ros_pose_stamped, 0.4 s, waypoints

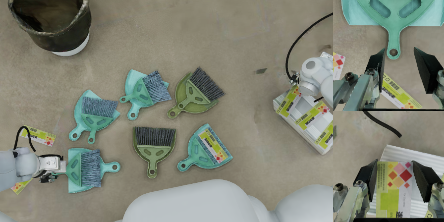R 410 -536 154, 13 -22 -97, -74 -67 5, 45. L 305 382 78, 3 -10 -99, -99 14 -4, 35. Camera 88 22 1473, 25 -5 -97, -20 -98 0
right_pose: {position: {x: 0.4100, y: -0.5358, z: 0.1542}, orientation: {x: 0.909, y: -0.398, z: 0.102, w: 0.074}}
right_gripper: {position: 0.0448}
left_pose: {position: {x: 0.3047, y: 0.3824, z: 0.0776}, orientation: {x: 0.652, y: -0.756, z: 0.046, w: 0.022}}
left_gripper: {position: 0.0353}

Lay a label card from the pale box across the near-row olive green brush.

right_pose: {position: {x: 0.4071, y: -0.4097, z: 0.1698}, orientation: {x: 0.977, y: -0.193, z: 0.074, w: 0.041}}
right_gripper: {position: 0.0400}
left_pose: {position: {x: 0.3048, y: 0.3822, z: 0.0777}, orientation: {x: 0.652, y: -0.757, z: 0.046, w: 0.021}}
left_gripper: {position: 0.0360}
